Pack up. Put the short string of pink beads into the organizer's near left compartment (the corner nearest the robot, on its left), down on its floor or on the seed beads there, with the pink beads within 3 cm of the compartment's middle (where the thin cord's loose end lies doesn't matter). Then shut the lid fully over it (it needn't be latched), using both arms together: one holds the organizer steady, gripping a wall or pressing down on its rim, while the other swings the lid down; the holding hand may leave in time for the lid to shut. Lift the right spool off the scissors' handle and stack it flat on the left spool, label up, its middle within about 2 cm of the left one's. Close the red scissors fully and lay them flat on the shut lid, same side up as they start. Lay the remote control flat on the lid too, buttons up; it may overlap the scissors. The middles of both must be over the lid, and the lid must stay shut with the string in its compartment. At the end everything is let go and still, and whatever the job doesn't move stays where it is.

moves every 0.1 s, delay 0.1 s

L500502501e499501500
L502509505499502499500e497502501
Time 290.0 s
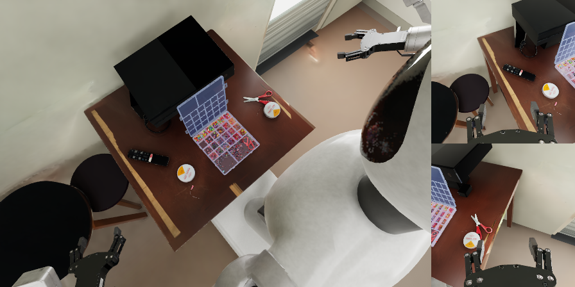C573 R595628370427557538547502588071e658625275 L435629237477556580596498529071e515624156

L504518511497503498500e494505503
L507526518496505497500e491507505
L512533524495508496500e488509506
L516538528494510496500e486510508
L520541532494511496500e485511509
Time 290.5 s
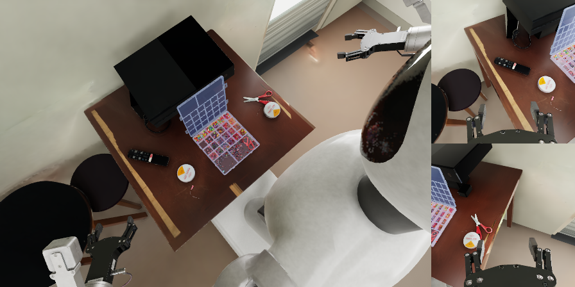C573 R595628370427557538547502588071e658625275 L439644245488564576598495520071e511627159

L525544534493513497500e483511510
L529545534491514498500e482511511
L532544533490516498500e480511513
L536542532490517499500e479510513
L537540529490517501500e481509513
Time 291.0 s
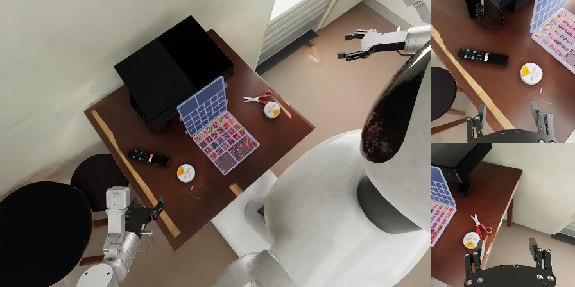C573 R595628370427557538547502588071e658625275 L451665260506575566600493498071e504632163

L538538524490517503500e482508513
L537534521491518503500e482506512
L535531516491517504500e482505512
L531528512492516505500e484504511
L529523508493515504500e486503510
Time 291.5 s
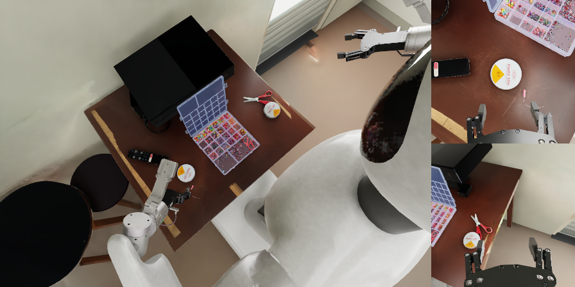C573 R595628370427557538547502588071e658625275 L469683269518586548596497471071e495635169

L523519505494513504500e487502509
L517515504495510504500e489501507
L513512502496508504500e492501505
L508507501498505502500e496500503
L503502500e498500501
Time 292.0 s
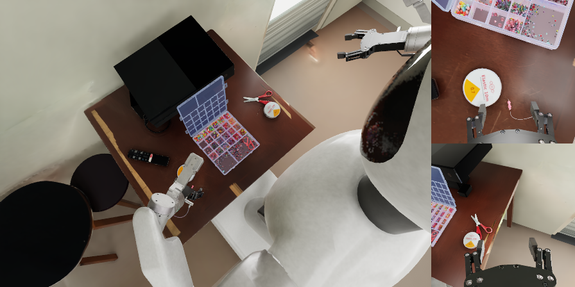C573 R595628370427557538547502588071e658625275 L478692271519591536589500454071e490636173

hold
hold
hold
hold
L500501500497501502460
L500503500494503504460
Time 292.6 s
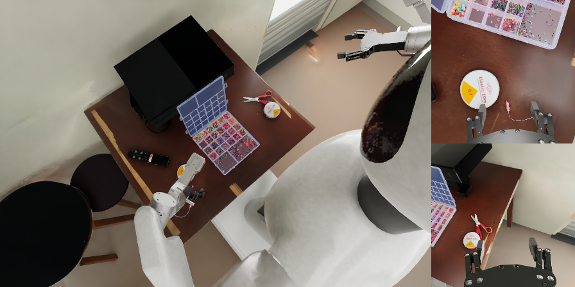C573 R595628370427557538547502588071e658625275 L479692271519592534588500453060e487635174

L500503500493504505460e468488509
L500501500495503504475e470485506
L498502499494503504487
L500503500493503504495
L499503501493504505500
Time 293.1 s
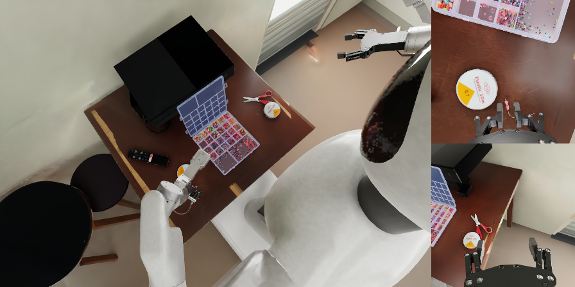C573 R595628370427557538547502588071e658625275 L479694271514597522585500448017e476631178

L499502501495503504500e476487512
L499502501495502504500e474485514
L496503498493503506500
L498502500493504505500
L499501501495503503500
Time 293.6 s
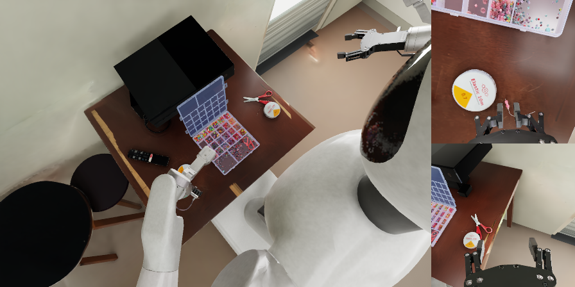C573 R595628370427557538547502588071e658625275 L479695270508599512583500444017e467627184

L499502502e487491509
L500503501e490490505
L497503499
L499503500
L500504500
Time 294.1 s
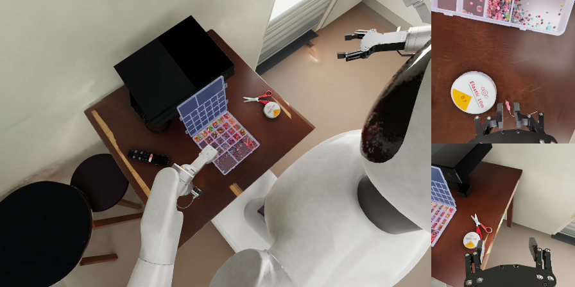C573 R595628370427557538547502588071e658625275 L478696270506599509582500442017e462624188

L501504500e495494502
L501504500e494493503
L497503499
L499503500
L500504500
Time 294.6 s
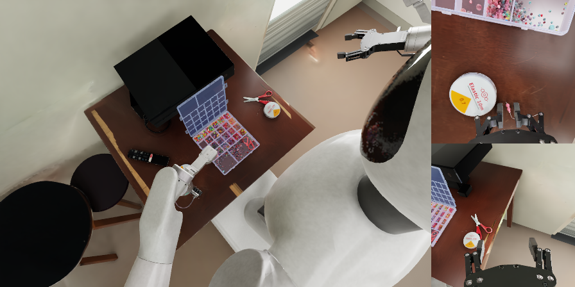C573 R595628370427557538547502588071e658625275 L478698271506599509582500442017e461623189

L501504500
L502504500
L502504500e496496502
L501504500e496496502
L500500500
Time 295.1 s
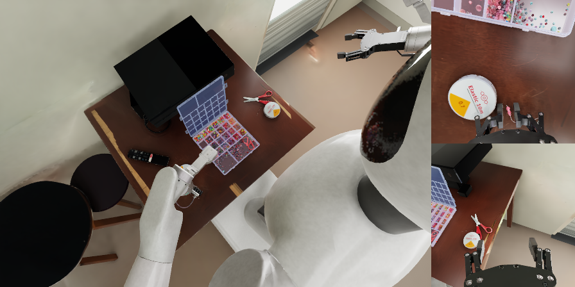C573 R595628370427557538547502588071e658625275 L478699271507599509582500442016e460623189

hold
hold
hold
hold
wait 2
L500501499501500500492
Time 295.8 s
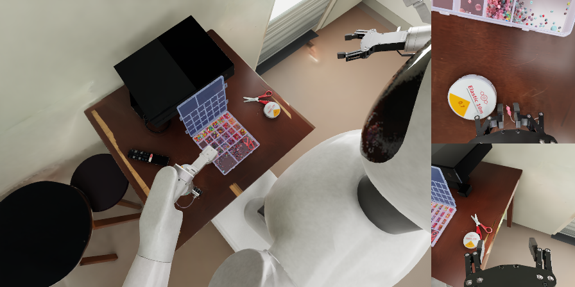C573 R595628370427557538547502588071e658625275 L478699271506599509582500442016e460622189

L499502498500500500492
L500502498500500500487
L500501500500500500492
hold
hold
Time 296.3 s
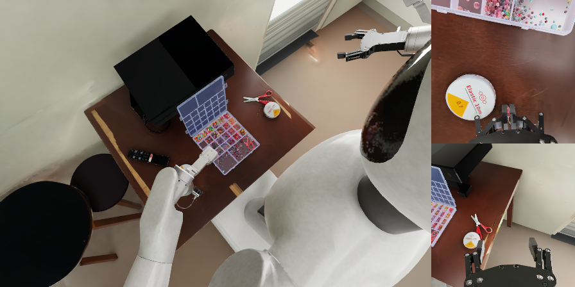C573 R595628370427557538547502588071e658625275 L478700270506599509582500442003e460622189

hold
L499498500
L499496500
L500488500
L500481500
L499478501
L498478501
L498485501e492488501
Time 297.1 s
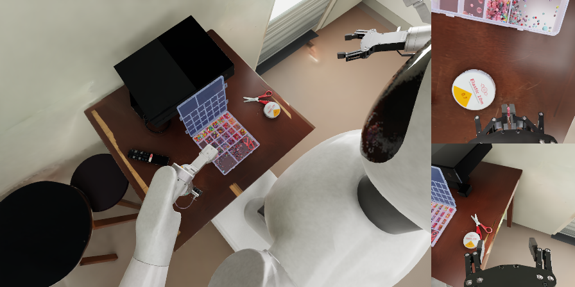C573 R595628370427557538547502588071e658625275 L479693270507599508582499442003e458619189

L498492501e495491501
L498497500
hold
hold
hold
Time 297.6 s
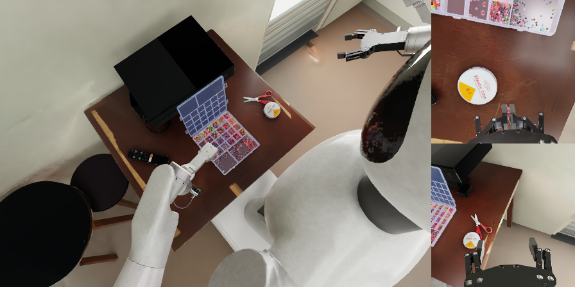C573 R595628370427557538547502588071e658625275 L478690270507599509582500442003e456617191

L505500505501502499498e500504504
L519502517502506497498e498509517
L536504533503513495498e495514535
L549503543503520494498e492515553
L555500546503525496498e492509566
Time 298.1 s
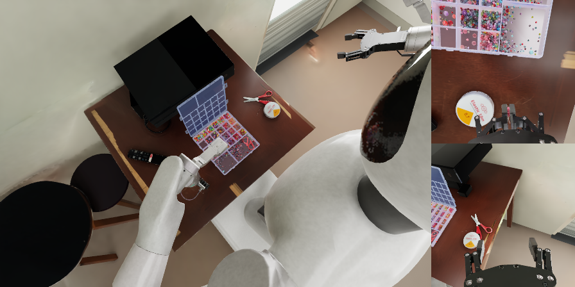C573 R595628370427557538547502588071e658625275 L491691281515598510571497429003e455620202

L552499542502529499498e492500573
L545500534501530503498e495490573
L531501525500526507498e498483566
L519501516499521508498e501481553
L508501509499513506498e502486533
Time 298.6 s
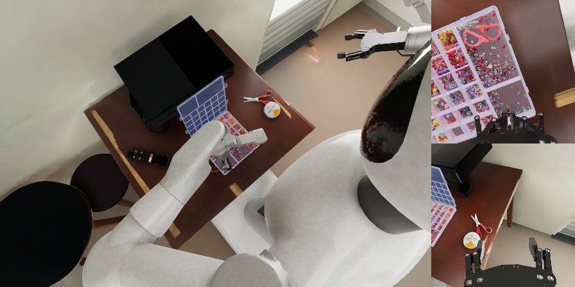C573 R595628370427557538547502588071e658625275 L510691296514599505535499406003e453619230

L502501504500505503498e501494514
hold
hold
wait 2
L500504500500498500498
L499508499500495500498
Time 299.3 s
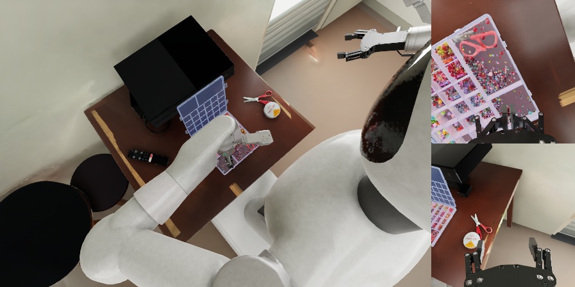C573 R595628370427557538547502588071e658625275 L511692297510599504529501404003e453616237

L500510499499496500498
L500509499e500498503
L500509500e499496504
L498509500
L499508500
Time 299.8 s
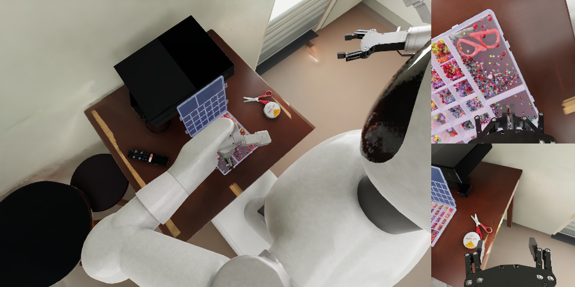C573 R595628370427557538547502588071e658625275 L511696297510599503532500405003e453617238

L500507500
L500504500
L501503500
L500502500500500500514
L500501500500500500509e499496502
